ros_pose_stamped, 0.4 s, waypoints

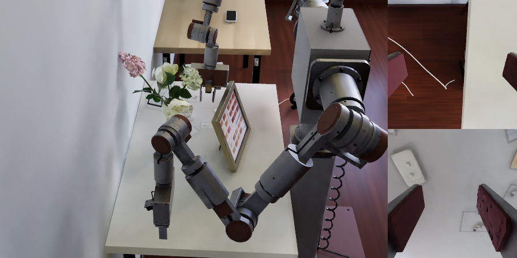R 381 -394 58, 6 -5 -100, 100 4 6, 46. L 478 415 149, 2 -1 -100, -1 -100 1, 84. Camera 339 1498 1289, 4 -80 -59, -100 -5 0
right_pose: {position: {x: 0.3812, y: -0.3938, z: 0.0581}, orientation: {x: 0.692, y: 0.721, z: 0.004, w: 0.042}}
right_gripper: {position: 0.0459}
left_pose: {position: {x: 0.4783, y: 0.4147, z: 0.1488}, orientation: {x: 1.000, y: -0.005, z: 0.009, w: 0.005}}
left_gripper: {position: 0.0840}

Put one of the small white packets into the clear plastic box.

right_pose: {position: {x: 0.3342, y: -0.3838, z: 0.0439}, orientation: {x: 0.585, y: 0.811, z: -0.015, w: 0.023}}
left_pose: {position: {x: 0.4783, y: 0.4147, z: 0.1488}, orientation: {x: 1.000, y: -0.004, z: 0.009, w: 0.005}}
